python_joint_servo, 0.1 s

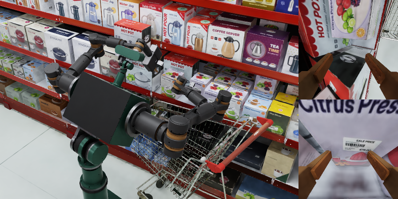R joints 27 87 7 -78 18 73 76, 800 -82 102, 87 8 -48, 10 -100 0, 56. L joints -57 81 2 -88 -72 84 4, 734 153 221, 58 -1 -81, -81 -10 -58, 51. Base. Head 0 30. Camera -733 -980 1237, 64 52 -56, 64 -77 0
right.servo_j([0.480, 1.524, 0.124, -1.363, 0.307, 1.278, 1.329])
right.gripper.move(0.056)
left.servo_j([-0.997, 1.417, 0.034, -1.537, -1.257, 1.466, 0.073])
left.gripper.move(0.051)
base.move(0.000, 0.000, 0.000)
head.move(0.000, 0.521)

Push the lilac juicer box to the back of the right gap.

right.servo_j([0.480, 1.534, 0.133, -1.313, 0.309, 1.242, 1.308])
left.gripper.move(0.050)
